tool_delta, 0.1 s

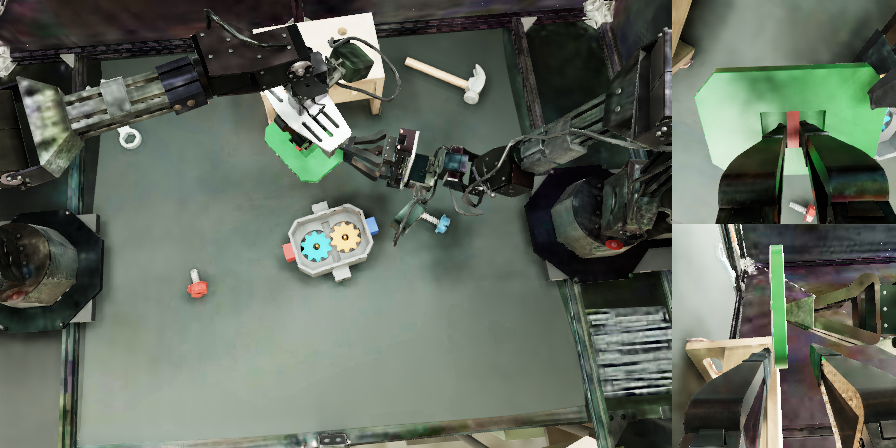R 5 667 298, -98 0 20, 0 -100 0, 26. L -55 663 308, -1 100 -1, 67 0 -74, 8. Camera 810, -1 97 26, 100 1 0

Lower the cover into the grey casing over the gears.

R502498467503501504501 L495512502499501489492
